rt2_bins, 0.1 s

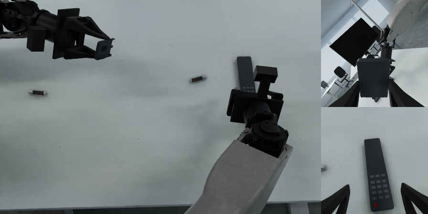R 785 -27 61, 51 62 -59, 76 -65 -2, 67. L 521 183 217, 49 -87 10, -56 -40 -73, 37. Camera 404 -213 805, 22 34 -91, 83 -55 0

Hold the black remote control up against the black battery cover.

0 128 128 127 128 128 128 62 128 128 128 127 129 127 167
